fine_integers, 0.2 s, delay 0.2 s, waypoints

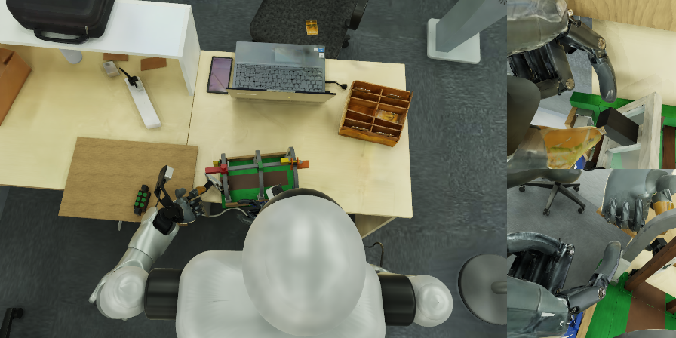R 259 95 125, 9 99 15, 79 2 -61, 57, tips 24 99 131, 18 162 138, 2 107 74, -19 110 78, -39 109 74. L 344 222 57, 52 -86 1, 0 1 100, 27, tips 55 -112 114, 58 -146 129, 28 -105 67, 7 -114 72, -12 -119 68. Camera -21 46 1323, 33 1 -94, 3 -100 0
25874,9522,12482,-13554,-5861,-8206,5712,2432,9901,13087,1844,16152,13760,198,10715,7406,-1950,11012,7758,-3949,10867,7430,34418,22244,5698,15176,4263,4208,2681,5528,-11229,11426,5774,-14576,12877,2834,-10487,6743,723,-11398,7181,-1246,-11920,6791

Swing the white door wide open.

25881,9527,12489,-13552,-6005,-8166,5897,2433,9907,13085,1843,16108,13760,198,10716,7405,-1950,11012,7757,-3949,10867,7430,35040,21461,5698,15109,4420,4220,2475,5530,-11268,11398,5754,-14504,12867,2834,-10487,6742,723,-11399,7181,-1246,-11920,6791
